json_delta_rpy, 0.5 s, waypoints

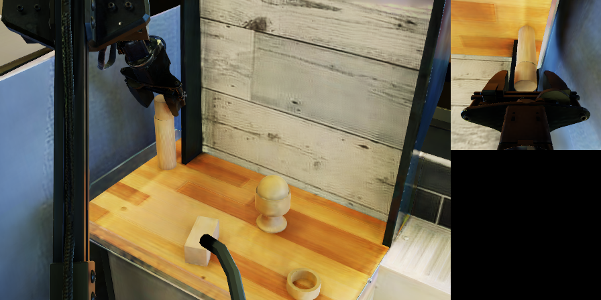R 407 296 118, 44 5 -90, -11 99 0, 47. Camera -125 -213 507, 67 50 -55, 59 -81 0

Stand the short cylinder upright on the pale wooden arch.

{"arm": {"position": {"x": 0.0, "y": 0.2, "z": -5.6}, "rotation": {"roll": 0.0, "pitch": -0.3, "yaw": 0.1}, "grip": 0.31}}
